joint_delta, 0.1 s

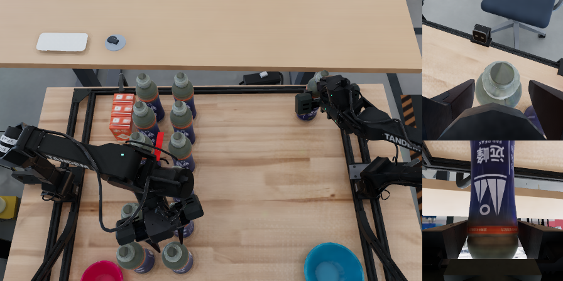R joints -50 59 28 -4 24 16, 282 -314 145, 83 17 -53, -20 98 0, 64. L joints -14 94 90 -59 33 48, -185 109 240, -62 -22 -75, -33 94 0, 48. Camera -293 4 1018, 42 1 -91, -1 -100 -1

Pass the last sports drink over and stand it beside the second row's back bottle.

R497495507488498498459 L505504512482501506501
